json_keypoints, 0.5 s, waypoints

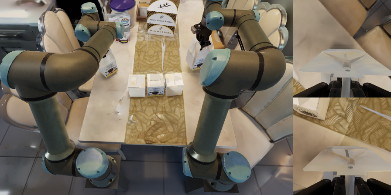R 693 -243 197, -1 0 -100, 94 35 -1, 10. L 659 362 159, 0 0 -100, 70 71 0, 10. Camera -146 49 942, 53 3 -85, 3 -100 -2
{"right": {"points": [693.8, -243.5, 317.0, 678.3, -248.5, 197.1, 706.8, -237.8, 196.9]}, "left": {"points": [659.1, 362.3, 279.3, 669.3, 372.9, 159.3, 648.0, 351.4, 159.4]}}

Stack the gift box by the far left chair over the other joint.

{"right": {"points": [666.5, -213.8, 381.9, 652.4, -217.9, 261.9, 680.6, -208.8, 261.9]}, "left": {"points": [660.0, 363.5, 279.3, 669.3, 373.2, 159.1, 647.7, 351.4, 159.6]}}
